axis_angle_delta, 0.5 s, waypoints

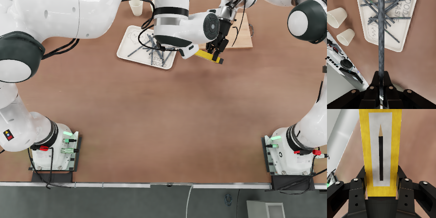R 384 -187 112, -82 29 -49, 57 44 -70, 45. L 375 65 281, 49 47 -73, -87 24 -43, 7. Camera -222 21 1028, 35 2 -94, 2 -100 -1

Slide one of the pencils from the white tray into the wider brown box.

right position: 0.0 0.0 0.0; rotation: 0.77 -0.19 -0.61 0.1; gripper: 0.5
left position: 0.4 -2.0 -2.0; rotation: 0.44 0.50 -0.74 0.7; gripper: 0.0
